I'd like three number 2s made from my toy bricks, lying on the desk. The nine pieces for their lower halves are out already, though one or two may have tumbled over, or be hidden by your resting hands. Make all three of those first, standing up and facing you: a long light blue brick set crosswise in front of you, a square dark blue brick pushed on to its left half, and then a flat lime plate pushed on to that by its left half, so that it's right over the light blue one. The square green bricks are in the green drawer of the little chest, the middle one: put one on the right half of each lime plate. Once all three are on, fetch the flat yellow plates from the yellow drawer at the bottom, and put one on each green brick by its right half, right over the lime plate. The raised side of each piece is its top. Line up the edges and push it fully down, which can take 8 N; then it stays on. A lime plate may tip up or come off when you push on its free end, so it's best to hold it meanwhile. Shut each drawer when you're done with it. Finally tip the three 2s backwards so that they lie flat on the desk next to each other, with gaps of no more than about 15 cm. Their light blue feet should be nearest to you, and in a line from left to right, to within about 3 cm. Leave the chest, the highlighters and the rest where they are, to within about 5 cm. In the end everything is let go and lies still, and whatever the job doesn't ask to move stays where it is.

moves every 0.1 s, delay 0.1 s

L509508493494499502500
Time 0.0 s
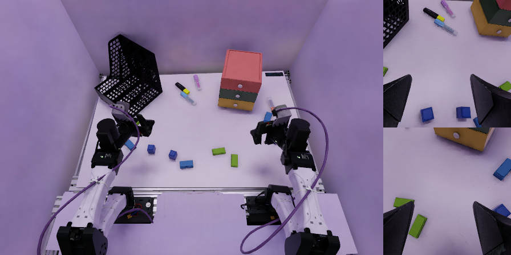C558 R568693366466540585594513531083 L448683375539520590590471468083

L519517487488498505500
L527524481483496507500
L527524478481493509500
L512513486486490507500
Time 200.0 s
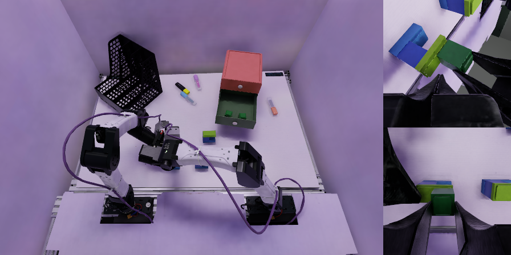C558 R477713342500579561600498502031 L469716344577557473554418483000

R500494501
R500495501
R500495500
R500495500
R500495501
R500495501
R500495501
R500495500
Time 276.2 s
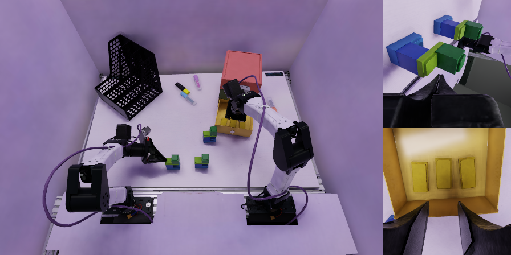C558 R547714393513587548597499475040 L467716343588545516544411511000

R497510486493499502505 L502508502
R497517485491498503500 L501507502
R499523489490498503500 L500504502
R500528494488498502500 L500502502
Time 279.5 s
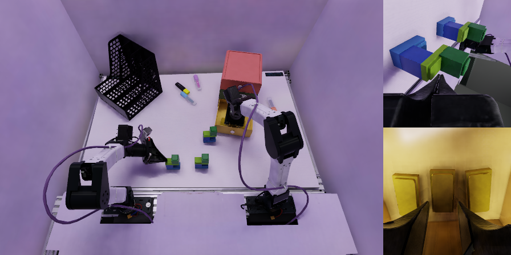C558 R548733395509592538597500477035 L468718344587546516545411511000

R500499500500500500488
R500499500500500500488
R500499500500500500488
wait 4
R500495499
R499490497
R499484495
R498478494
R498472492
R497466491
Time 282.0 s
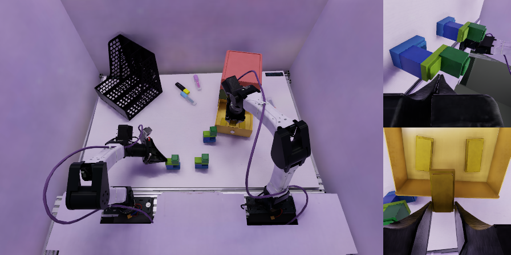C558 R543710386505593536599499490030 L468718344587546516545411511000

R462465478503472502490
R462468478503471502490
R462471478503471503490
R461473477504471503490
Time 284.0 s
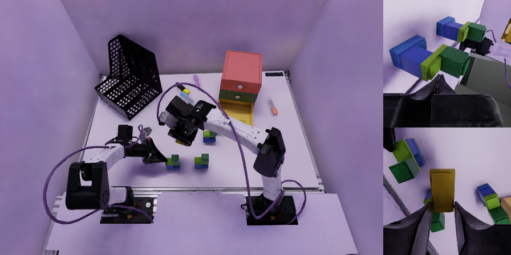C558 R488700355463592513531499595030 L468718344587546516545411510000

R472496479499478502490
R479500483499481502490
R484502486499484502490
R486504488500486502490
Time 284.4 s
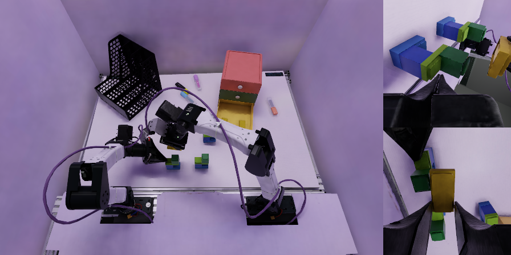C558 R480702351462592505512499599030 L468718344587546516545411510000

R487504490500488502490
R488503491500490502490
R489504492499493502490
R490506493499495503490
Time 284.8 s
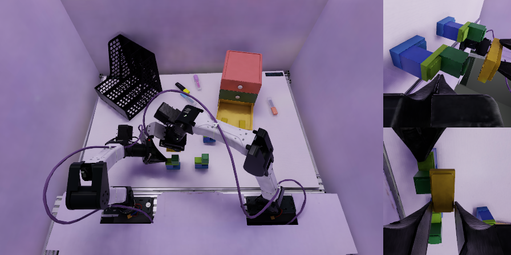C558 R479703350462592502503499600030 L468718344587546516545411510000

R490507494499497503490
R491509494499497503490
R492505494499497503490
R492501494499497503490
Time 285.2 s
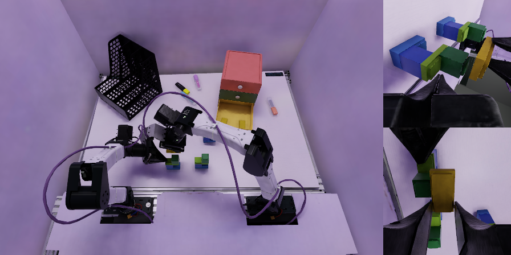C558 R479706350462593501502499600030 L468718344587546516545411510000

R492498494499497503490
R492497494499498503490
R492497494499498503490
R493497494499498503490
R493498494499498502490
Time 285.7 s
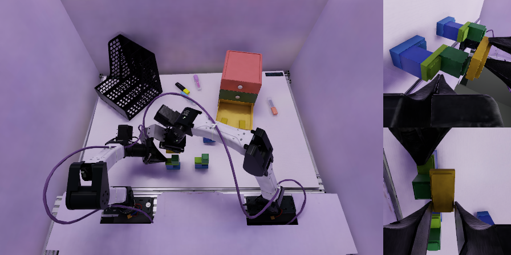C558 R478707350461592501501500600030 L468718344587546516545411510000

R495498495
R497498497
R498498500
R499498501
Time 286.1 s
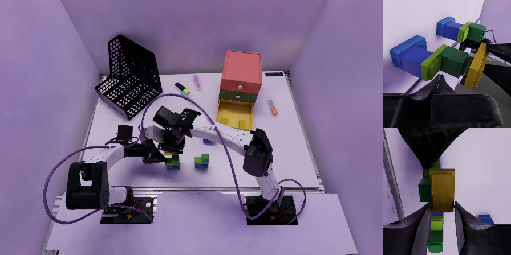C558 R477707348460592499500501600030 L468718344587546516545411510000

R499498502
R499498502
R499499502
hold
hold
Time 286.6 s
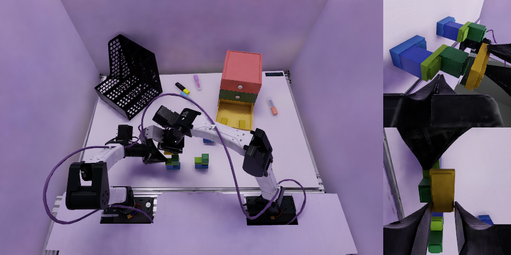C558 R477706348460592499500500600030 L468718344587546516545411510000

hold
R501500496
R501499492501501500490
R501499489
R501499487
R503499490
R505498492501504501490
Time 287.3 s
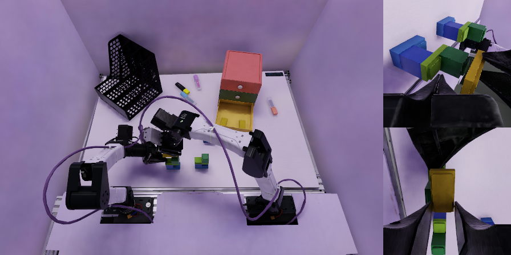C558 R475707345460592498497501600030 L468718344587546516545411510000

R506495493502505501490
R506494492502505502490
R505491494502504502490
R505492496502503502490
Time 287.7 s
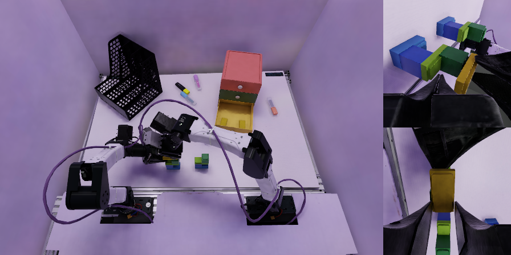C558 R475709343461592498499501600030 L468718344587546516545411510000

R505494499501503501490
R505495500501503501490
R506495500501503500490
R506495499501503500490
R506495499501503501490
R506495500501503501490
R506495500501503500490
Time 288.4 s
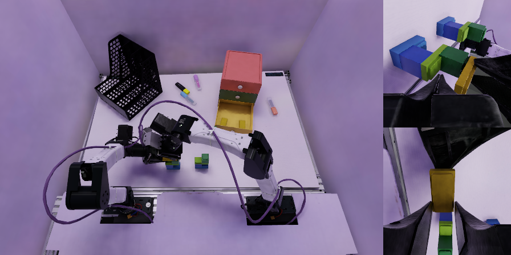C558 R475709343460592498499501600030 L468718344587546516545411510000

R506495499501503500490
R505495499
R504495500
R501496500
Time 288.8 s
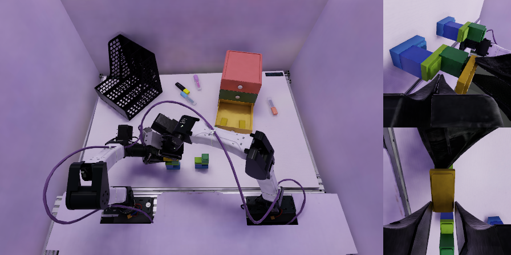C558 R476708342461592500501501600030 L468718344587546516545411510000

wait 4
R500503500
R500504500
R500506500500499499490
R499508500499499498490
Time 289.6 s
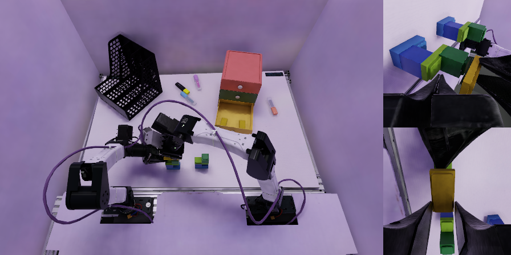C558 R477707343460592501502500600030 L468718344587546516545411510000

R499509500 L500501500
R499510500 L500503500
R499510500 L500504500
R499510501 L500506500
R498509501 L500508500
R498509501 L500509500
R499515499498499496490 L497516500499499503500
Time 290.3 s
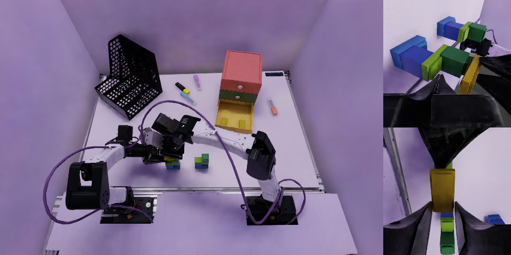C558 R477708342461592500502500600030 L468718344587546516545411510000

R500522498498499495490 L494523499498498507500
R499530497497499494490 L491527499497497510500
R499538495496498493490 L489529499497497513500
R501535496496499492490 L489528499497497513500
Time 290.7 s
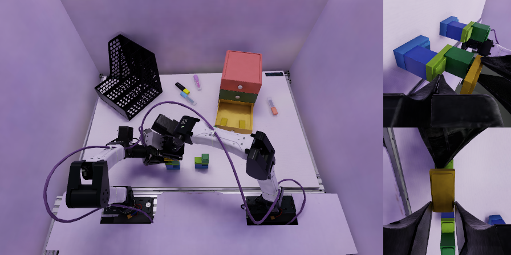C558 R477709342461592500502501600030 L468720343587546516545411510000

R505532495495499491490 L490528498497497512500
R514533494494499487490 L490527498497497512500
R522535493494500484490 L490527498497497512500
R516526495495500488490 L492523499497497510500
R511518496496500491490 L493520500498498508500
R510517496496500492490 L493519500498498508500
R504509498498499496490 L497511501499499504500
R499500500499499500490 L500504502499499500500
L500501502
L500499502500499500500
L500496502
L500493502
L500491502499499499500
